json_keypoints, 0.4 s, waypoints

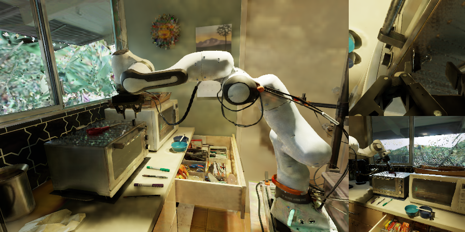R 757 12 314, 23 -39 -89, 85 52 0, 54. Camera 203 765 517, 36 -90 -23, -93 -36 -4
{"arm": {"points": [729.1, 58.7, 421.3, 725.7, -6.8, 314.3, 788.5, 31.5, 314.1]}}

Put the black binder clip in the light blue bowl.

{"arm": {"points": [740.1, 37.1, 377.5, 736.8, -28.9, 270.7, 799.9, 9.8, 270.5]}}
